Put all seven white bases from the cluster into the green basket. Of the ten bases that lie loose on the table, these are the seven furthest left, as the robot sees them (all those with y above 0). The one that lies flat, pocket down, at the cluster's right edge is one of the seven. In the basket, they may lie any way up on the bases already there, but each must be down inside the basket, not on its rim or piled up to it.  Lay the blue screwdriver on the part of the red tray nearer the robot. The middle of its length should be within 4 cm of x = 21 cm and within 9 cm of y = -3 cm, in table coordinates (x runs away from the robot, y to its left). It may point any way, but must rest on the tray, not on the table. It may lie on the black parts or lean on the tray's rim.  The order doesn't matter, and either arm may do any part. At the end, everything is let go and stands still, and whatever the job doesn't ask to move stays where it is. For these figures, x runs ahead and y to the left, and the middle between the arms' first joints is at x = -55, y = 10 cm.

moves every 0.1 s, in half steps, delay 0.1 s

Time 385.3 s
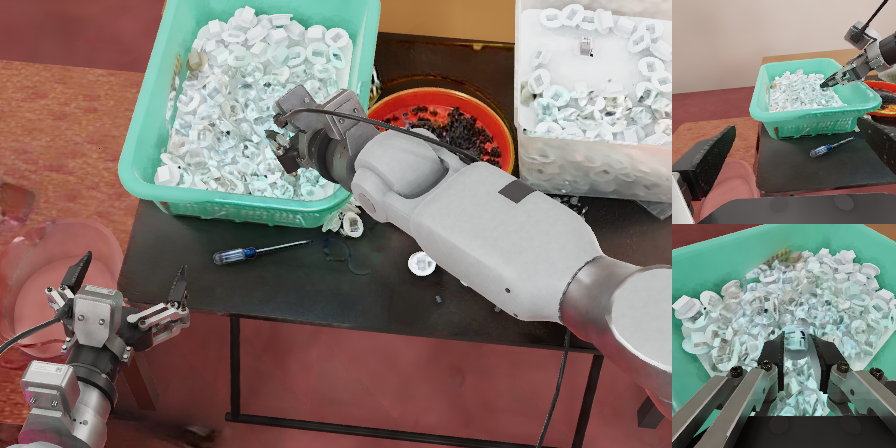C557 R476757449456561566576485564023e568682332 L446732391515526595599501484100e384748249

R490552534501504501490
R491536522
R495516513501500501514
R498506504501500501514
R501498501500500500512
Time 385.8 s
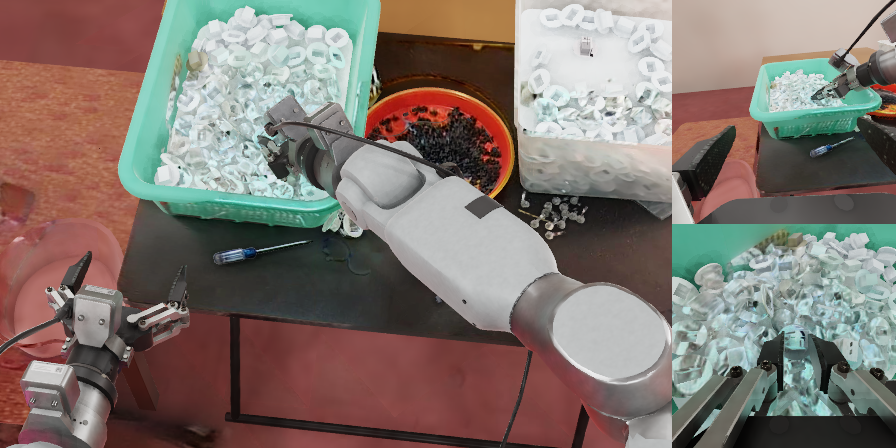C557 R474765454456560567577485563032e561691334 L446732391515526595599501484100e384748249

hold
hold
R503498503
hold
hold
hold
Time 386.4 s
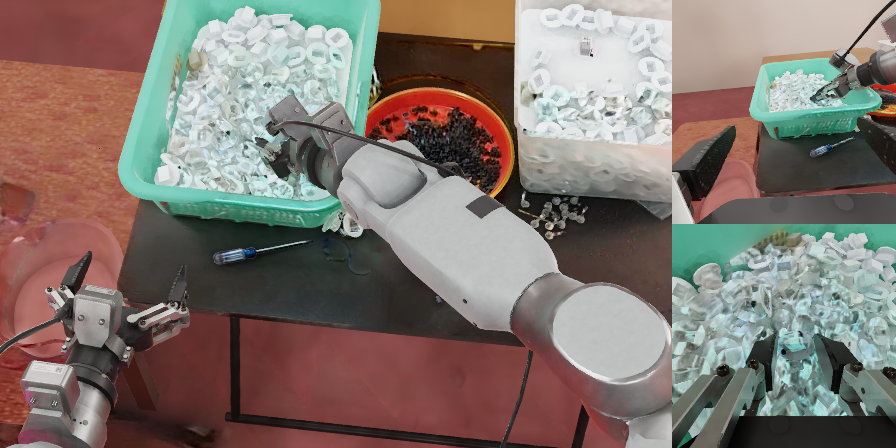C557 R475765454457560567577485563036e563690334 L446732391515526595599501484100e384748249

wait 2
R505478490
R509456481
R528428466500498497500
R536416451496496496500
R554420437495494494490e593446469
R563430426495490491490e597448460
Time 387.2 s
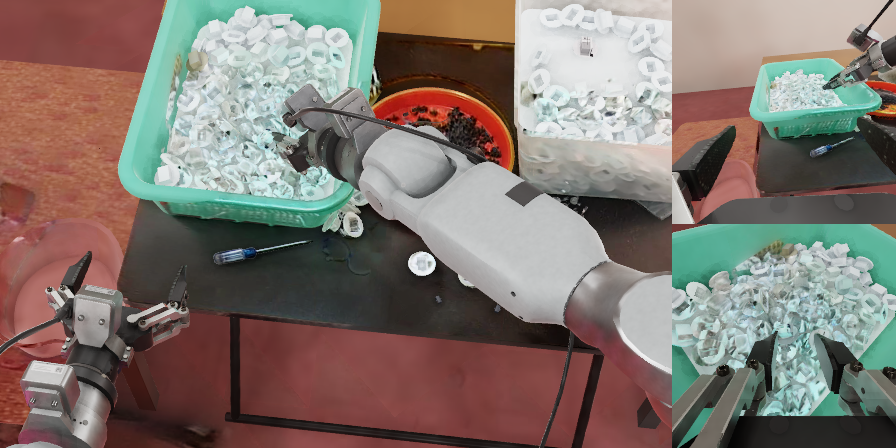C557 R484751445458564565575484564033e576680330 L446732391515526595599501484100e384748249

R574456418492490491486
R577468416491490490492
R584498414489490488491
R583516416491490487494
R558554439492492488500
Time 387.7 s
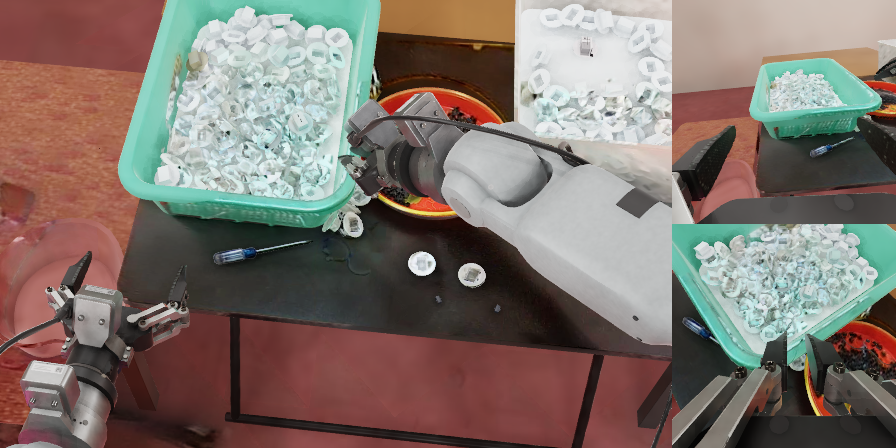C557 R506746425460573556568482571017e595671320 L446732391515526595599501484100e384748249

R531580463493492493500
R502584490493494495500e478510517
R492574512493496495500e462508530
R484546521
R492534521
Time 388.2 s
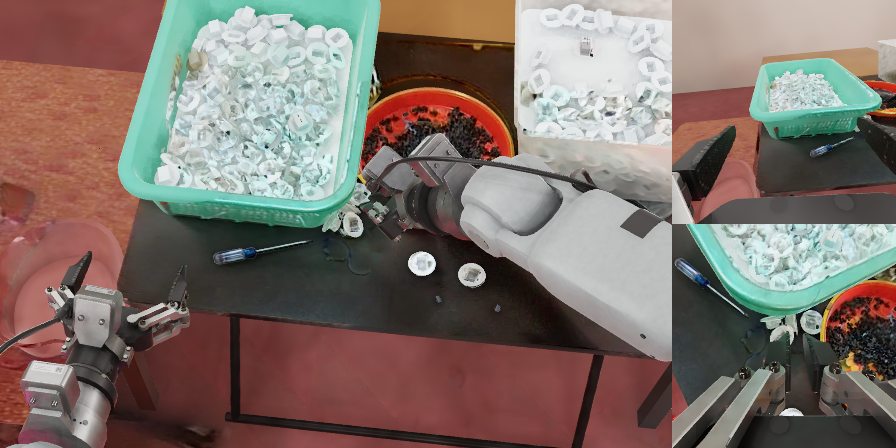C557 R507762423461577550563483576016e595672320 L446732391515526595599501484100e384748249

R497520511
R497508503
hold
hold
R496504504
R493510507
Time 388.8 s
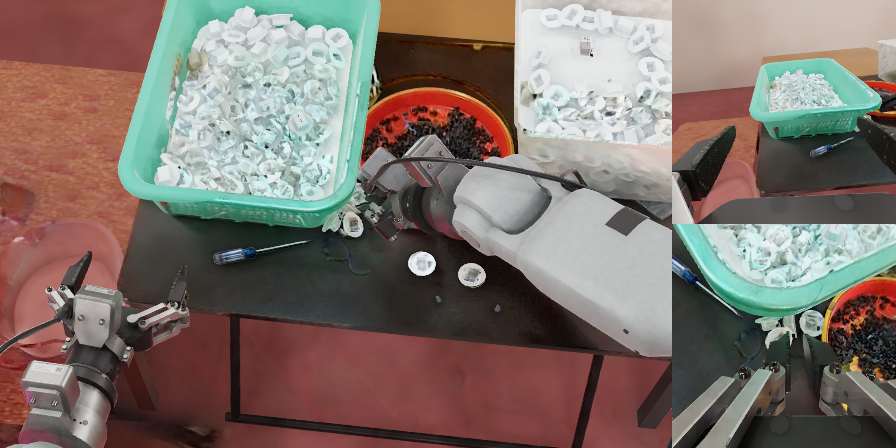C557 R506764424461577550563483575016e592674322 L446732391515526595599501484100e384748249

R491514508
R493514507
R494512508e484494509
R495512507e483490508
R497510508
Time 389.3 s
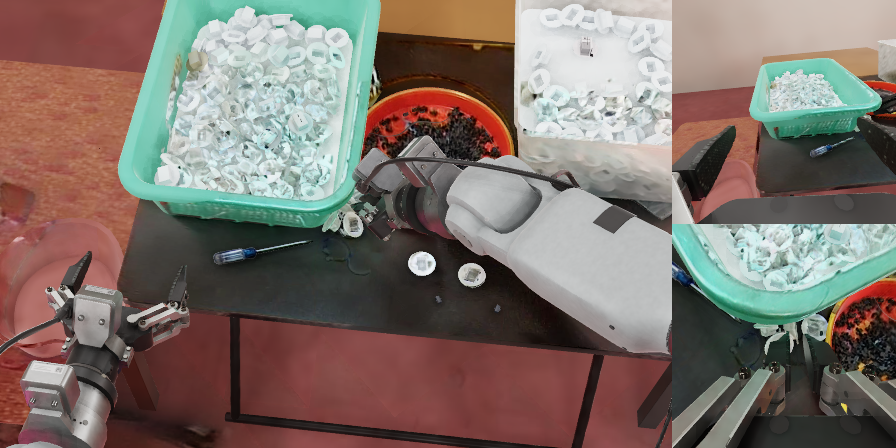C557 R505768426461577550563483576016e590674324 L446732391515526595599501484100e384748249

R495510510
R491512508
R493514507
R493512507
R494512508
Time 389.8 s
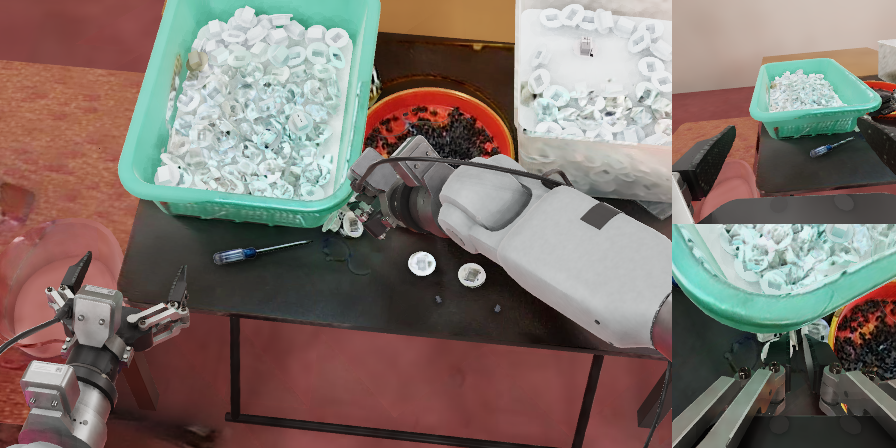C557 R503770428461577550563483575016e587675326 L446732391515526595599501484100e384748249

R493514507
R493514507
R496510504
R499504501500500500484e491494502
R500504500500500500484e494492503
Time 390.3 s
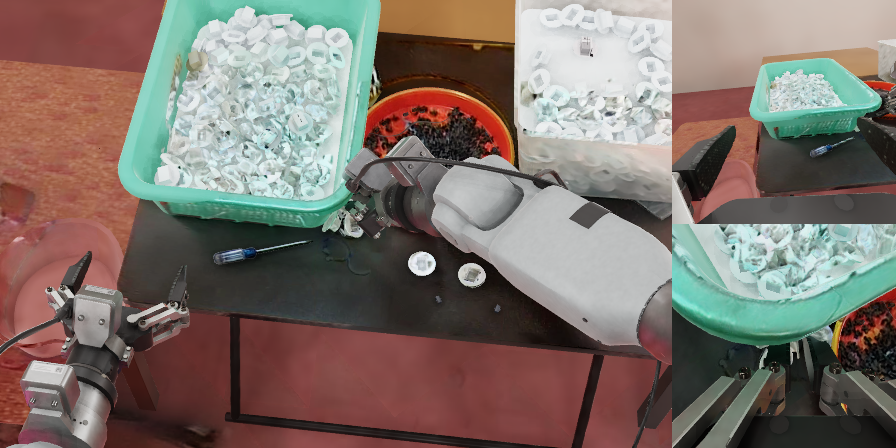C557 R502772429461577550564483575009e585676327 L446732391515526595599501484100e384748249

R500500500501500499492
hold
hold
hold
hold
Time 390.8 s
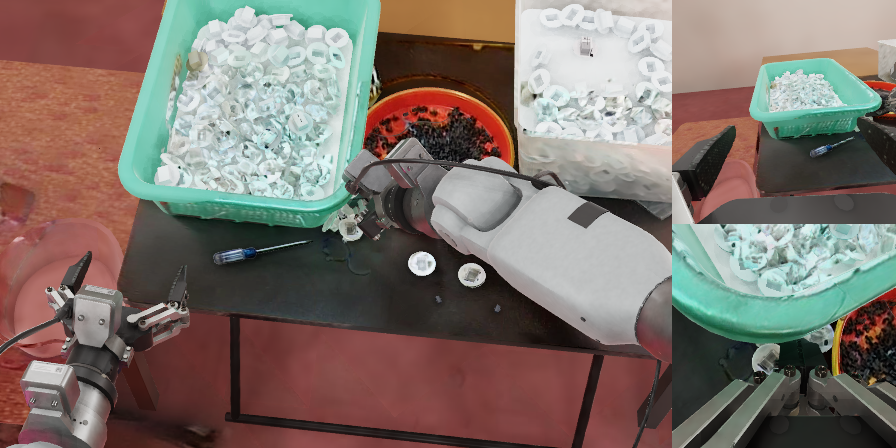C557 R502772429462577551563482575001e585675326 L446732391515526595599501484100e384748249

hold
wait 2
R515484484
R527466467
R543442449
R544428435501498501499
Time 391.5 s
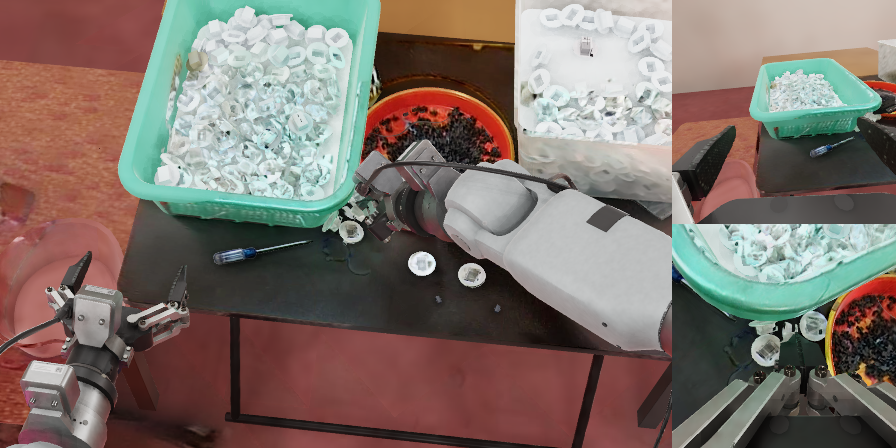C557 R507766424462577551564482575001e591671322 L446732391515526595599501484100e384748249

R538406444506496503499
R526394452507496502499
R487400501508496503499
R453412546511494503499
R429448579511494503499
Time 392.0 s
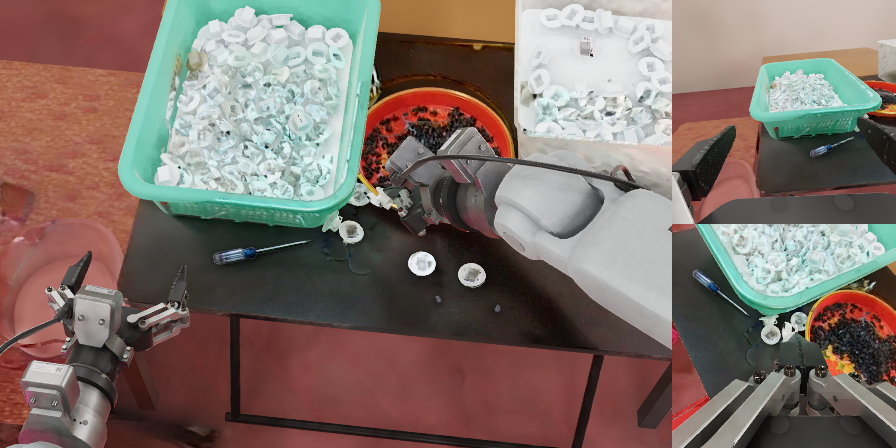C557 R509744420458573554562479576001e598662315 L446732391515526595599501484100e384748249

R425476596511498503499
R424514597508498503499
R426532597508498503499
R443552585507500502499
R452566572506500503499
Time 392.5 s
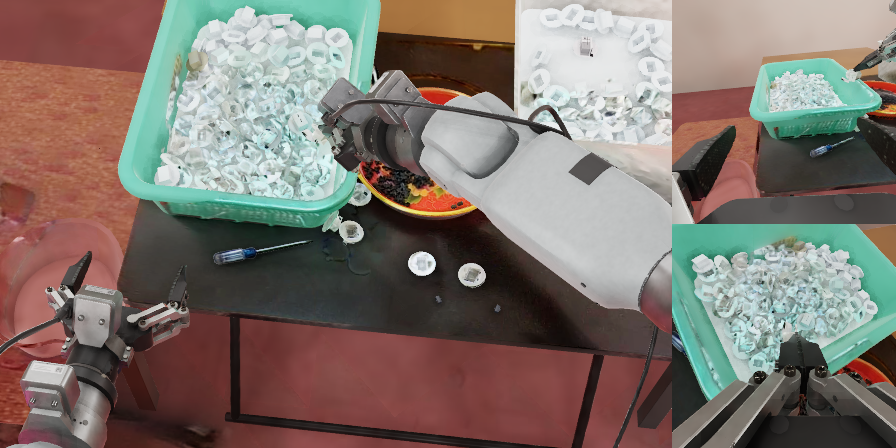C557 R490746442455567559560474576001e579669327 L446732391515526595599501484100e384748249

R468570551e444578527
R480568537501500501499e458574519
R488552525
R489542518
R495520510501500501515
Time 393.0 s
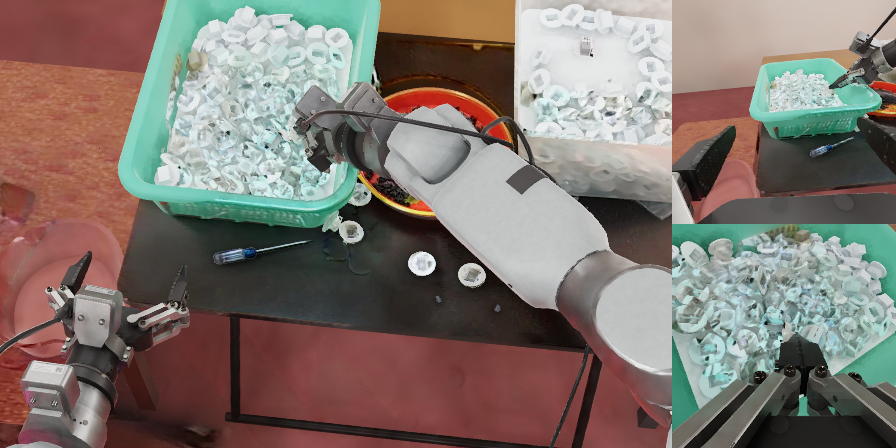C557 R484760451454565560560473575001e568682333 L446732391515526595599501484100e384748249

R500508503500500500515
R501502501500500500512
hold
hold
hold
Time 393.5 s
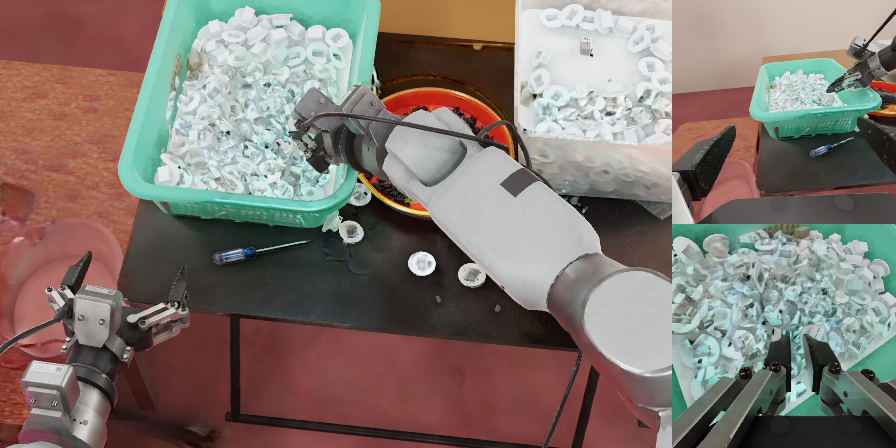C557 R484761451454565560560473575015e567682333 L446732391515526595599501484100e384748249

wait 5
R506476489
R515454481
R535426465493492495507
R546414447488484492507
R569428434484480488516e564436469
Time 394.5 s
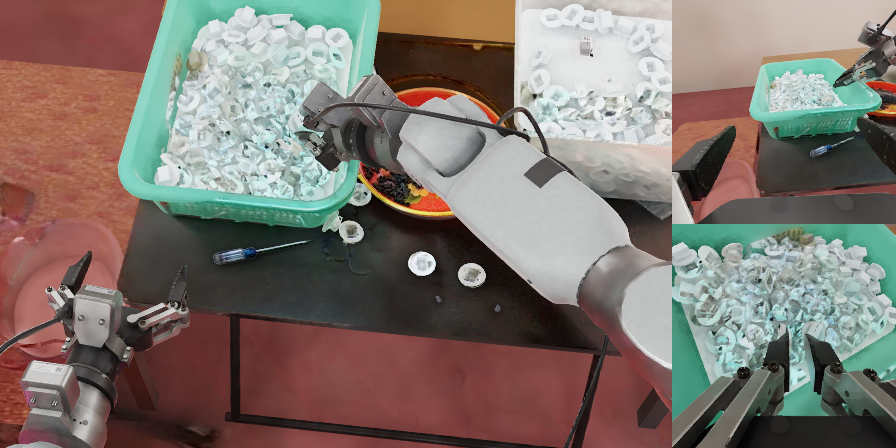C557 R489750443451569554555476580020e574675330 L446732391515526595599501484100e384748249

R584454420481476485512e562446467
R586494413477474486518
R587518417477472486512
R568564441479476486514
R547590468482480486508
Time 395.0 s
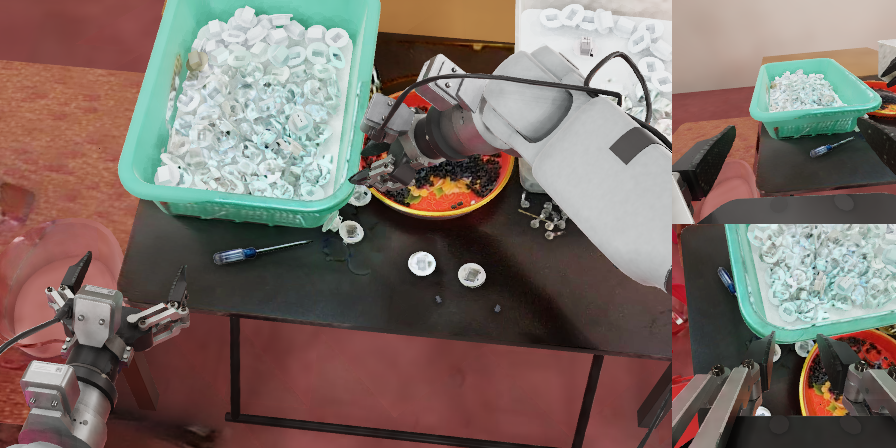C557 R509749423451583527531487594043e582668326 L446732391515526595599501484100e384748249

R512596484485484489505
R499584499489490494500e452560528
R495556507494496497500e465550518
R490540509496500498500
R493516507
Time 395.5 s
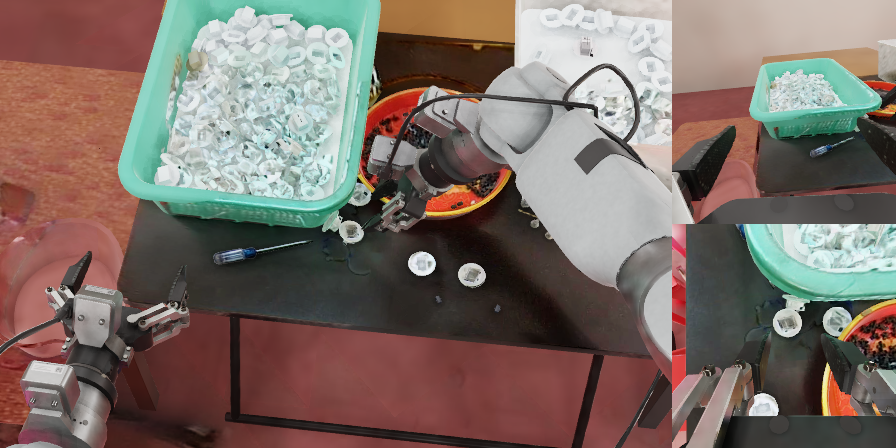C557 R509767421453587515521495598048e575676330 L446732391515526595599501484100e384748249

R497504503
R506498503
R504498502
R504498502
R504498502
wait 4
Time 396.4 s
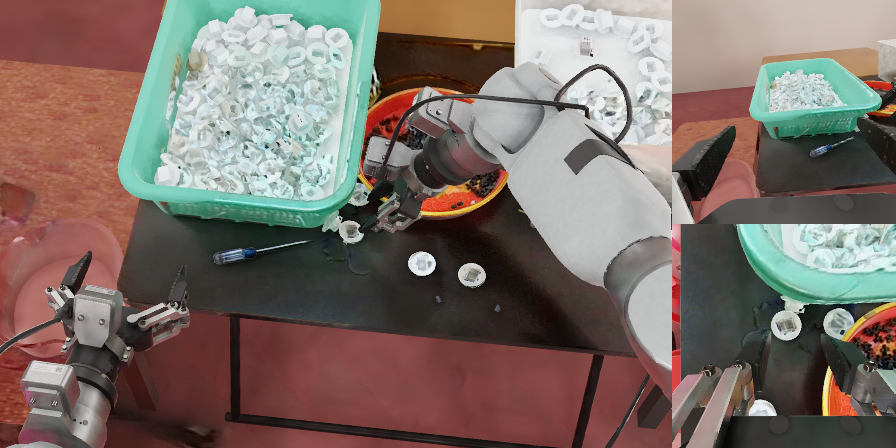C557 R508768422454587515521495598048e573678331 L446732391515526595599501484100e384748249

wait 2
R496506498
R494512497
R492516497499498501500
R490516495
R490516495496500501500
R489514497
R492510497
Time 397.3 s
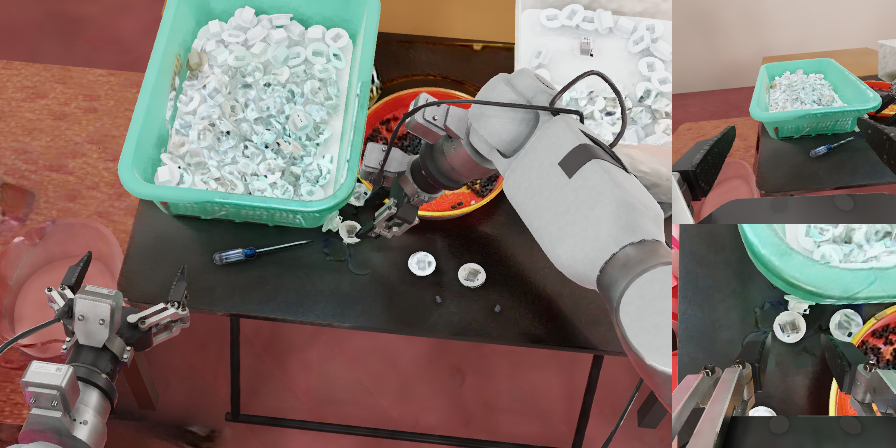C557 R507771421453587513521497598048e571680332 L446732391515526595599501484100e384748249

R493510498499498501506
R492512500499498501506
R489516500497500500505
R489514500
R490514498e491522502
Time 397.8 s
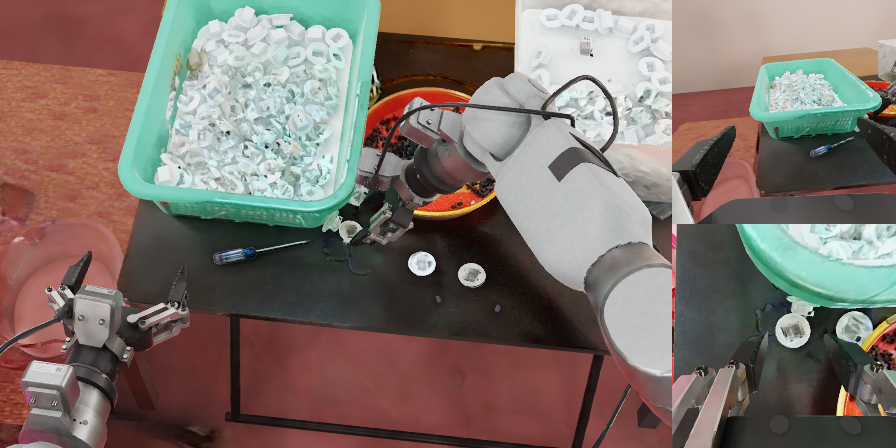C557 R505774421453587512520498598054e569682332 L446732391515526595599501484100e384748249

R492516500e496524501
R487514498
R490514501
R492508500
R494504500499500501460
